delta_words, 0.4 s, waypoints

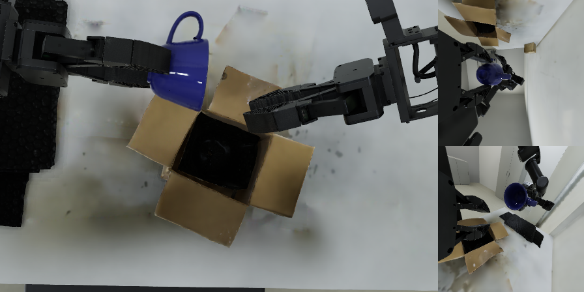R 237 690 129, -81 57 -17, 42 75 51, 33. L 103 632 165, 99 -12 -9, -12 -99 -2, 66. Camera 925, 26 96 12, 97 -26 0

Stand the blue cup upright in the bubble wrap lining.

R right 11 up 47 away 27 tipnear 19 cw 14 tipleft 20 close 1 L right 40 up 9 near 8 tipnear 7 ccw 5 tipright 10 close 18
